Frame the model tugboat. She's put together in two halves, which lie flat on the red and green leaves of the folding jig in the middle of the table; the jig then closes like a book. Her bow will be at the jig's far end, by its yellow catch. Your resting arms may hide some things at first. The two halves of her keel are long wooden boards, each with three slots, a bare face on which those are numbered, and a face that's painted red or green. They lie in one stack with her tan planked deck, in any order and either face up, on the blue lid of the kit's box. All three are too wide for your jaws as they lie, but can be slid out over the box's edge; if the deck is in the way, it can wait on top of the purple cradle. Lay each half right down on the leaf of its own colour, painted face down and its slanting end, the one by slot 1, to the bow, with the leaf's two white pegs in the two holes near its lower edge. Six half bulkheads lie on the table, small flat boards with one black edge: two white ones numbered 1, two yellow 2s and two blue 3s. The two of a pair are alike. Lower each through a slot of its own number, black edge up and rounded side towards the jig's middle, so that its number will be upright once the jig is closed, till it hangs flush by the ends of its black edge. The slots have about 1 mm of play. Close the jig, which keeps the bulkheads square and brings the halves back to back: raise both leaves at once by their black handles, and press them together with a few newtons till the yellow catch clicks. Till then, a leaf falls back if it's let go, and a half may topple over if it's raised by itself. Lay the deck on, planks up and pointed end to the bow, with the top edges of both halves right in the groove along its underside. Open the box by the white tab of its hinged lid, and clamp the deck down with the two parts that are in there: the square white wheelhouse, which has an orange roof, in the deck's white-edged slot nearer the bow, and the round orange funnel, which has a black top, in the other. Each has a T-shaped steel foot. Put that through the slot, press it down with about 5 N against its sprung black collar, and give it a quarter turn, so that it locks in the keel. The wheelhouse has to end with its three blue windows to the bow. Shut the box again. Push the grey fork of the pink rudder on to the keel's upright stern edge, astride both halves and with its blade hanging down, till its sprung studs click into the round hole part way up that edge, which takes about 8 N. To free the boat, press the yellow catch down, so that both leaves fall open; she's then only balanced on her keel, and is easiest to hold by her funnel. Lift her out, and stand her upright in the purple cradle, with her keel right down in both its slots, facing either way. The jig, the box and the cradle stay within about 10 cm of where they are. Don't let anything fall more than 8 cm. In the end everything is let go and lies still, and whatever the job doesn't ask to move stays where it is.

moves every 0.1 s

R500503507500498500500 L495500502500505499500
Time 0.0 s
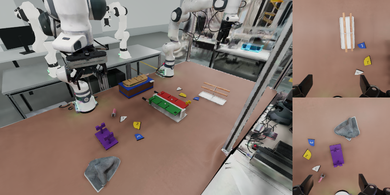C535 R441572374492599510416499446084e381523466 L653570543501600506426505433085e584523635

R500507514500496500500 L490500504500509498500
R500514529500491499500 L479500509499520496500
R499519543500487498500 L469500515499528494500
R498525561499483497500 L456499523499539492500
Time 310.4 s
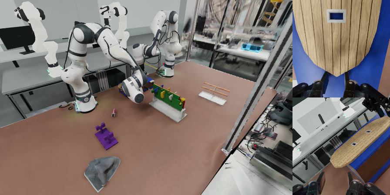C535 R452655507459534585584551520044e415535473 L491664576516598513434500575031e551526631

L490503492498501503500
L492503495
L495503497
L495504497
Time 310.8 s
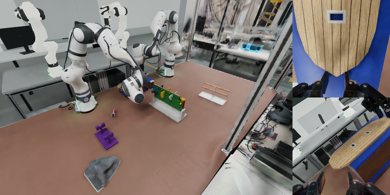C535 R452655507459534585584551520044e415535473 L490664575514598512434500575031e551526631

L495504497
L495504497
L495504497
L496504498
L496504498
L497504498
R500502502499501506500 L498496499
R499504503499502511500 L499488499
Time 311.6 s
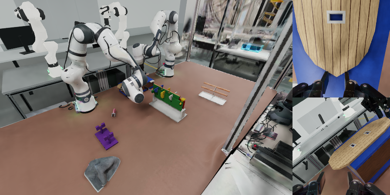C535 R452655507459534585583552519044e416536474 L490664575514598512434500575031e551526631

R499507506497504521500 L503474496501500503540
R499510508497505529500 L507461493501499505540
R500514509497506534500 L517454482504498511540
R504517509497506536500 L527451473506497515540
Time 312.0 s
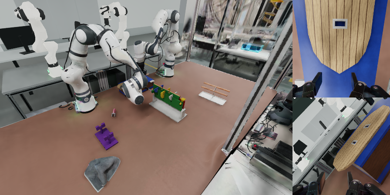C535 R449656509455527585569571513044e419538474 L489656571505599513434494575061e556524634

R509518509497507537500 L540451461506497521530
R512518509497507537500 L549452452505496525518
R512518509497508537500 L555453450501496526507
R512517509497508537500 L557454451497496526500
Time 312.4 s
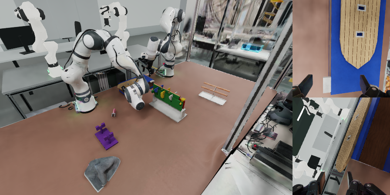C535 R448660512453515587540591506044e427545473 L502643554479597514435475571085e567522637

R511516509497508536500 L557456454492497523500
R511515509498507535500 L557457456489497522500
R511514507498506529500 L559460457485496519500
R512512506499505524500e520528493 L561463456482496517500
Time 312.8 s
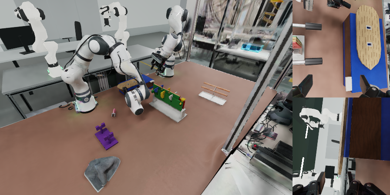C535 R447663514455505589511599500044e433552473 L520630537457590501438469572085e576521641

R512509504500504516500e514521493 L566467459480495513500
R513505503501503510500 L568469461478495511500
R511502509502503506500 L571472464478495508500e518501523
R508501516502503504500 L573474467477495506500e515501522
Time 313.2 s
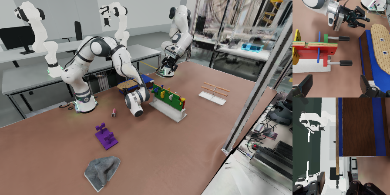C535 R447664515455502589503600499044e435554473 L542622523447582479437479575085e583521646

R503501524502503504500 L571478473479494502500
R498502530502503503500 L567482477480494500500
R496503531501503503500 L555485484484495499500
R495504529500503503500 L545486487486497500500
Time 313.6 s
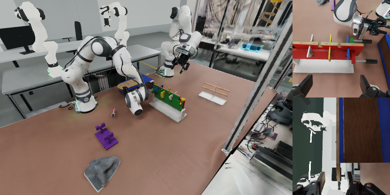C535 R446664521455500589501600501044e435554474 L563618515449576459432493573085e586521649

R499503521500503502500 L531488492490498500500
R502502513499503501500 L522489494492499500500
R505501508499503501500 L511490497495500500500
R507500506499504501500 L503491499496501500500
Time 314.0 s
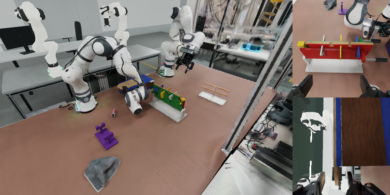C535 R444665524454500589500600501044e435555476 L570617513451573453430499571085e587522650

R507500506500504501500 L500492501
R507500506500504501500 L498492501
R505499505500503501500 L498492501
R503499504 L498492502
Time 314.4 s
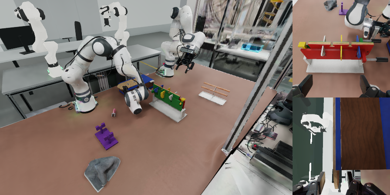C535 R445665525456500590500600501044e435555476 L570617512451573453430500572085e587522650

R502499502 L498493502
R501498500 L498494502
R501498499 L498497502
R501499499 L499500502
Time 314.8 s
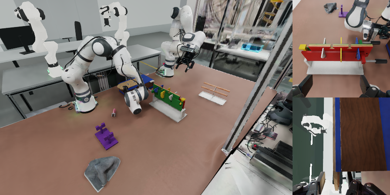C535 R446665525457499590499600501044e435554475 L570615513450572452431500572085e588522651

hold
hold
hold
hold
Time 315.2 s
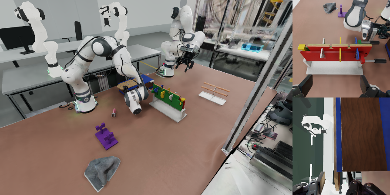C535 R446665525458499591499600501044e435554475 L570615513450572452431500572085e588522652

hold
hold
hold
R499500500499500500460
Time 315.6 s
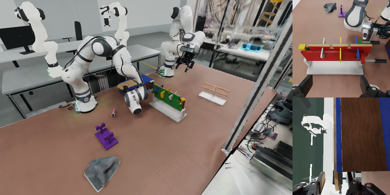C535 R446665525457499591499600501043e435554475 L570615513450572452431500572085e588522652

R499500500499500500460
R499500500500500500460
R500500500500500500472
R500500500500500500487
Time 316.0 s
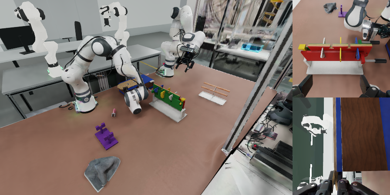C535 R446665525458499591499600501008e435554475 L570615513450572452431500572085e588522652

R500501500500500500492
R500501500500500499492
R500501500500500499492
hold
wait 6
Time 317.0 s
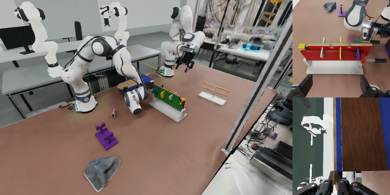C535 R446665525458499591499600501008e435554475 L570616513450572452431500572085e588522651

hold
hold
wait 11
R500492499
R500484499
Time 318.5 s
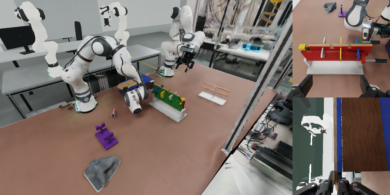C535 R446665525458500591500600500008e434553475 L570615513450572452431500572085e588522651

R501472499
R503461498500502501492
R512450495501508501492
R521442493501514502492
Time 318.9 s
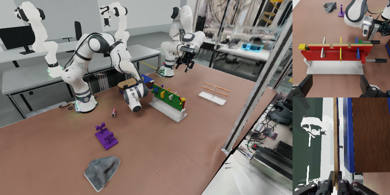C535 R448659525461502592503600499008e430548475 L570615513450572452431500572085e588522651

R533431487503522502492
R541424483504527502492
R547418479505532502492
R549416476505534502492
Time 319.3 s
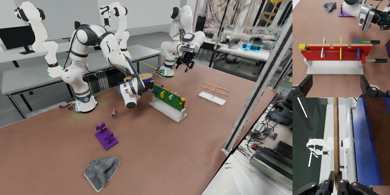C535 R462642521488502599503600498008e417537474 L570615513450572452431500572085e588522651

R552420475505537502492
R553427475504538501492
R556442474503541501492
R558454473503542500492
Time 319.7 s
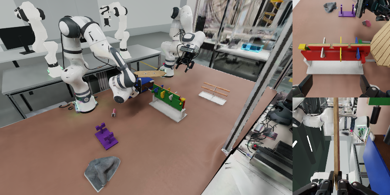C535 R481626513531501595503600498008e399526474 L570615513450572452431500572085e588522651

R560473472503543500492
R561487474504542500492
R559500479503538499492
R556507483502535498492
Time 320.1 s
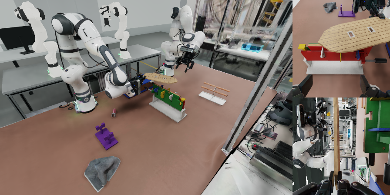C535 R500625503571500570501600499008e390523477 L570615513450572452431500572085e588522651

R549510486501528497492
R545512489501523497492
R535518492501514496492
R529524496500508496492
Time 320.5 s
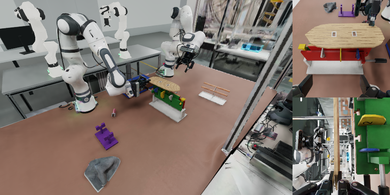C535 R508631499587502549499600498008e394524479 L570615513450572452431500572085e588522651

R524523499500503496492
R523517500501500495492
R523506502502498494492
R523497503502498493492
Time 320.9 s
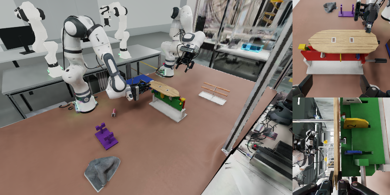C535 R508640499588504547497600497008e401527479 L570615513450572452431500572085e588522651

R522490502502498493492
R521486502502498493492
R520485502502499493492
R519486502502499493492
